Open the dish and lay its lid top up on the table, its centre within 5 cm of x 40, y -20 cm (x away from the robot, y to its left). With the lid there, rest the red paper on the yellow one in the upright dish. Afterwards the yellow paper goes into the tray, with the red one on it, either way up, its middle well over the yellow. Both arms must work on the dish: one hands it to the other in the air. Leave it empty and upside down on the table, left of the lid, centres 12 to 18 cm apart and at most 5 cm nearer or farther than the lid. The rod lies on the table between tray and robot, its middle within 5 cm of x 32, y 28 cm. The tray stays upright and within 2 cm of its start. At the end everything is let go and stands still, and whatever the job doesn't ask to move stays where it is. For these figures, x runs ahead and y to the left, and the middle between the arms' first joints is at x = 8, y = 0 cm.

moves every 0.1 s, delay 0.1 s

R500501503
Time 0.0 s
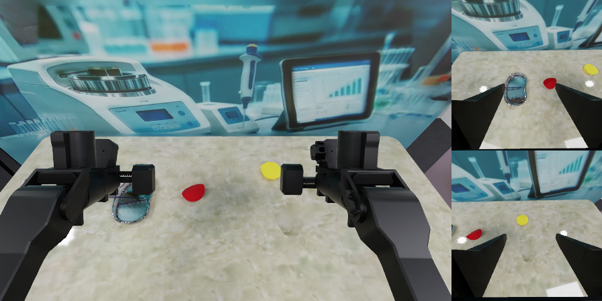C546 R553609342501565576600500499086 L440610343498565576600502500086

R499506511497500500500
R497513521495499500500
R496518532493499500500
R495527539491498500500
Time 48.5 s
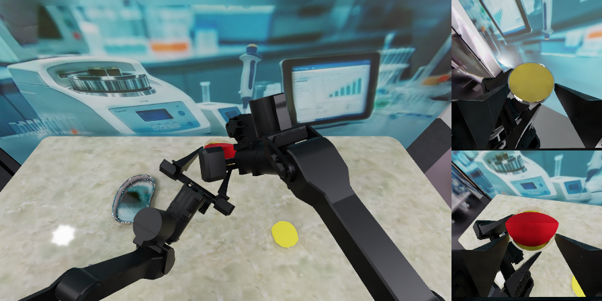C546 R499599344447563556584529546076 L497599345555458572416471547075

L500500500500500500494
L500500500500500500504
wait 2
R500500499500500500514
R500500499500500500511
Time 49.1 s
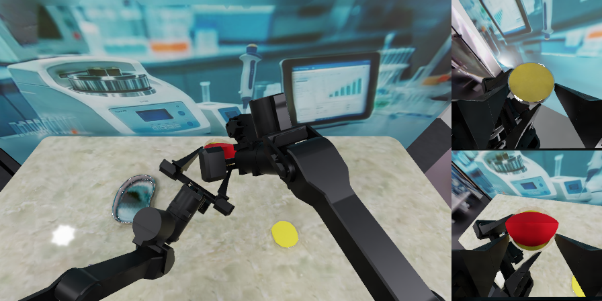C546 R499599344447563556584529546077 L497599345555458572416471547075

R500499500500500500507
hold
R501496501506502503500
R501493502512504506500
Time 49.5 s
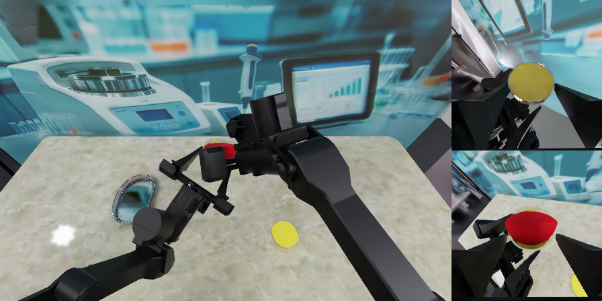C546 R500599344447563557584528547085 L496599345555458572416472547075

R502491502515505509500
R502490502515505509500
R501492503514505509500
R499494505514505508500
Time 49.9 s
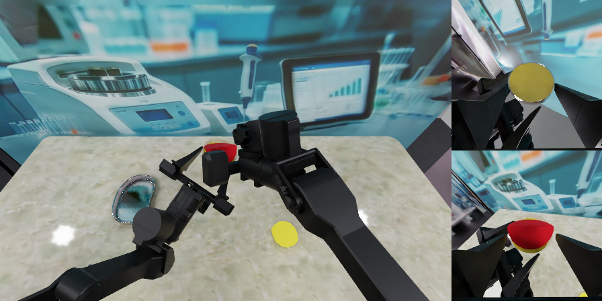C546 R500596345445544571584528547085 L496599345555458572416472547075

R499497505511504507500
R498498504509503505500
R498497504508503505500
R498499504507503504500
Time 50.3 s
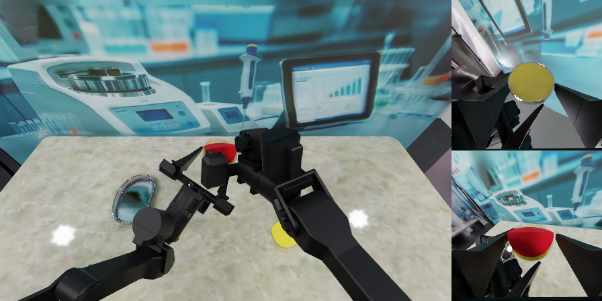C546 R499595347446528580584528547085 L496599345555458572416472547075

R499499504507502504500
R499499504508502504500
R499498504508503505500
R499498504507503505500
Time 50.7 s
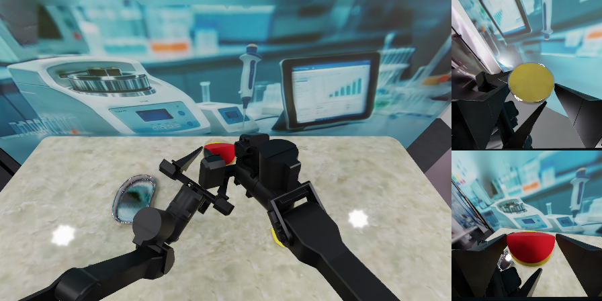C546 R499595348448516584584528547085 L496599345555458572416472547075

R499499502504502503500
hold
hold
hold
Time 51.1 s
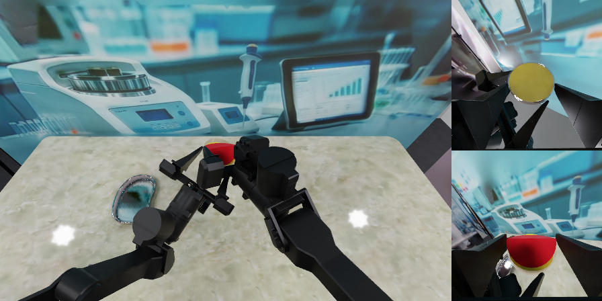C546 R498594349449510586584528546085 L496599345555458572416472547075

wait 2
R500500500500500500495
R499500500500500500495
R500499500500500500495
R500500500499500500495
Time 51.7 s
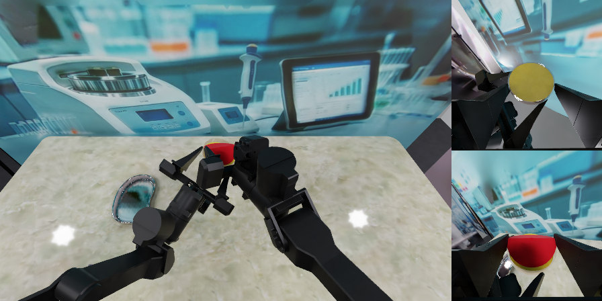C546 R498594349449510586584528546078 L496599345555458572416472547075

R501500500500500500495
R500500500500500500495
R500500501500500500495
R500498500500500500495
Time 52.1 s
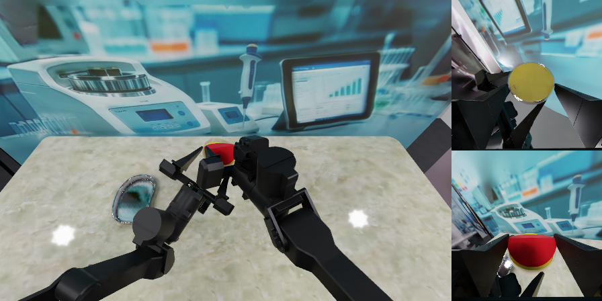C546 R498594349449511586584528546076 L496599345555458572416472547075

R500498499500499500495
R500500500500500500508
hold
hold
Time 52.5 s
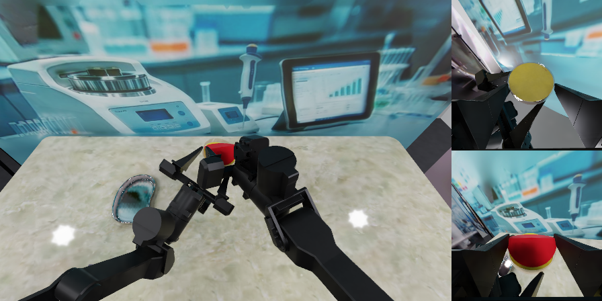C546 R498594349449511585584528546075 L496599345555458572416472547075

hold
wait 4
R504489500
R507479500
R509472500
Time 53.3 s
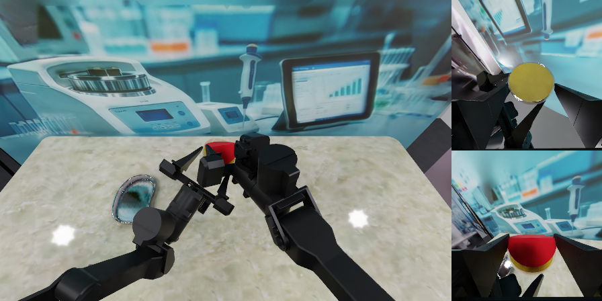C546 R499592349450511586584528546075 L496599345555458572416472547075

R508473499
R505484499
R501493499
hold
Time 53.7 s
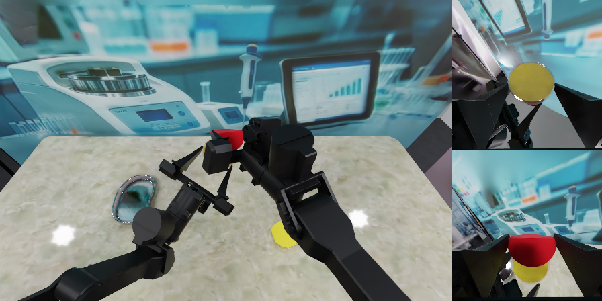C546 R502583350450511586584529546075 L496599345555458572416472547075

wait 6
L499502502499499500500
L494506507496498501500
L486513516492495502500
L477521523488492503500
L470526526485490504500
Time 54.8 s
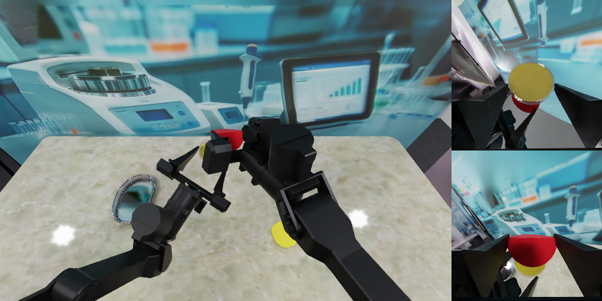C546 R502583350450511586584529546075 L493602349552465578415473545075

L460533528481488504500
L454538527479487503500
L447543524477485502500
L442545518476483501500
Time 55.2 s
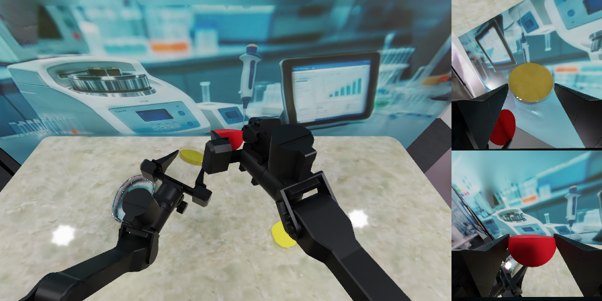C546 R502583350450511586584529546075 L476616359538490592409479536075

L438547511474483500500
L438547502474483499500
L439544494476482498500
L443543487477483497500
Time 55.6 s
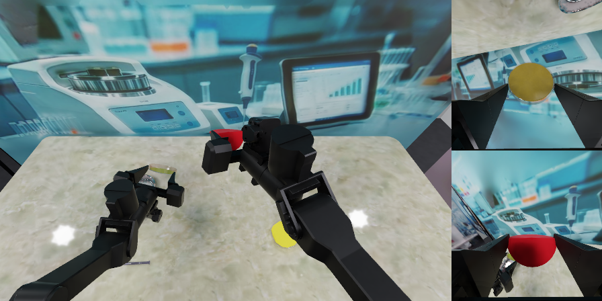C546 R502583350450511586584529546075 L451635362515523596402489518075

L447540481478484497500
L453536478480485496500
L462528477483487496500
L470522479487489496500
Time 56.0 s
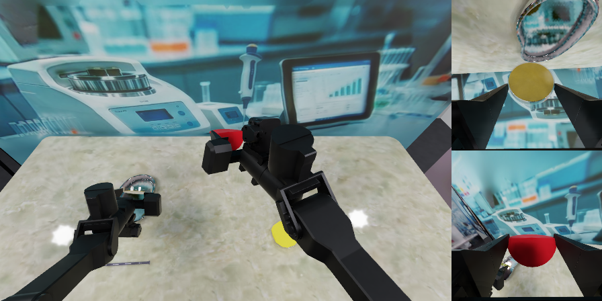C546 R502583350450511586584529546075 L431650354496550586400496498075

L479516483490492497500
L489509490494495498500
L495503496498498499500
hold
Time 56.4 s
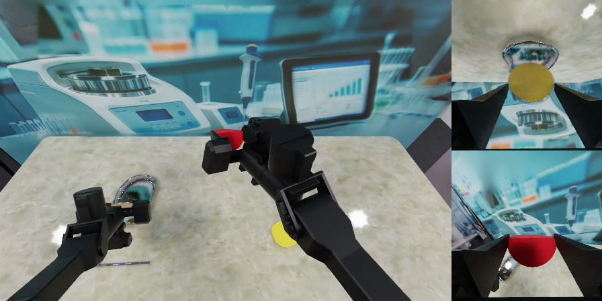C546 R502583350450511586584529546075 L424655348490561579401499489075

hold
hold
hold
L500501503492500499500
L500502506484500498500
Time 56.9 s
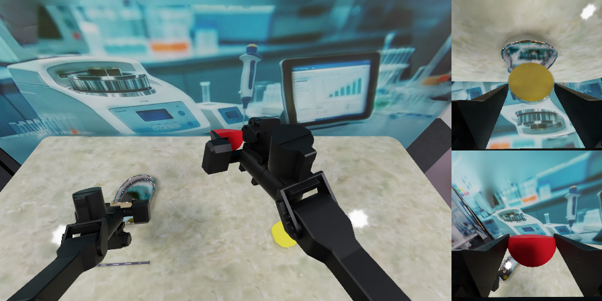C546 R502583350450511586584529546075 L423655348490561578401499488075

L499501509481500498500
L499502508482500498500
L499501505489500499500
L499501505490499499500
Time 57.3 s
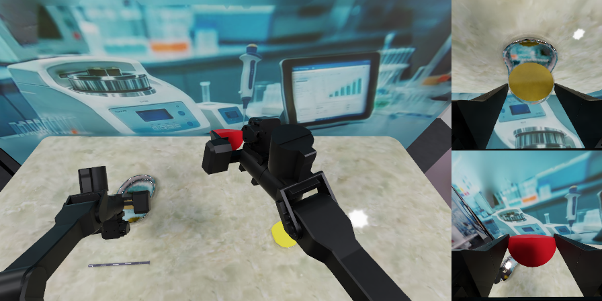C546 R502583350450511586584529546075 L423656350493578562401499489075

L499502506488500499500
L499501506488500499500
L499501505489500499500
L499501505490500499500
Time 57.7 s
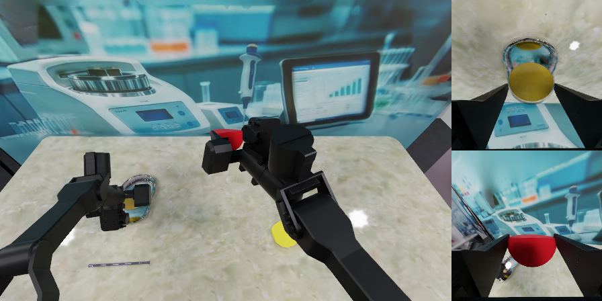C546 R502583350450511586584529546075 L423656352494587549401499489075

L500501505490500499500
L500501504491500499500
L499500503491500499500
L499500504492500499500
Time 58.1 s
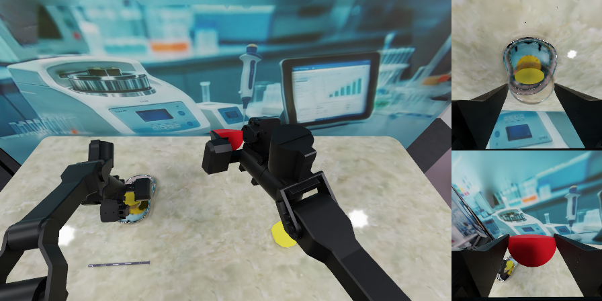C546 R502583350450511586584529546075 L423656354495593537401499489075

L500501504491500499500
L499501504491500499500
L499501502493500500500
L500500503494500499500
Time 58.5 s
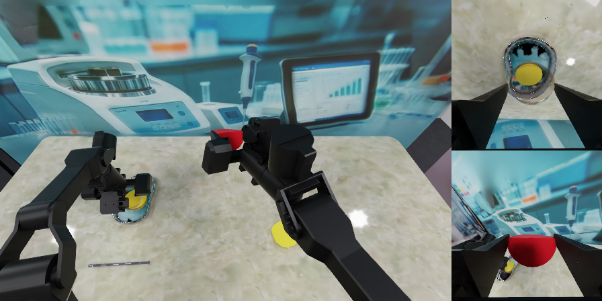C546 R502583350450511586584529546075 L423657356496597526401499489075

L500501504492500499500
L499501504491500499500
L499501504491500499500
L500500502494500499500
